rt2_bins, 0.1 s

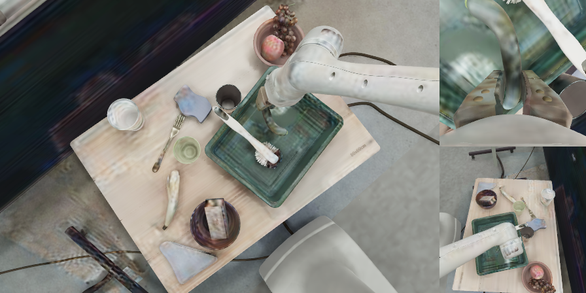R 608 -181 93, 6 25 -97, 44 86 25, 18. Camera 535 35 888, 8 -5 -100, -63 -78 -1

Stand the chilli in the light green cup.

0 129 129 133 130 126 129 255
